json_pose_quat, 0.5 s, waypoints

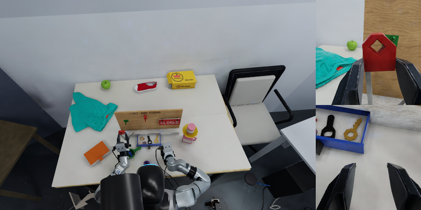R 302 -84 66, 77 14 -63, 18 -98 -1, 39. L 369 176 173, 98 11 17, 9 -99 9, 36. Camera -82 -23 1177, 55 -2 -84, -5 -100 -1
{"right": {"position": [0.302, -0.084, 0.066], "rotation": [0.041, -0.898, -0.079, -0.430], "gripper": 0.039}, "left": {"position": [0.369, 0.176, 0.173], "rotation": [0.008, -0.642, -0.064, -0.764], "gripper": 0.036}}

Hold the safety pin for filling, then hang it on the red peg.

{"right": {"position": [0.301, -0.084, 0.066], "rotation": [0.036, -0.897, -0.078, -0.435], "gripper": 0.040}, "left": {"position": [0.321, 0.209, 0.148], "rotation": [0.011, -0.571, -0.169, -0.803], "gripper": 0.025}}
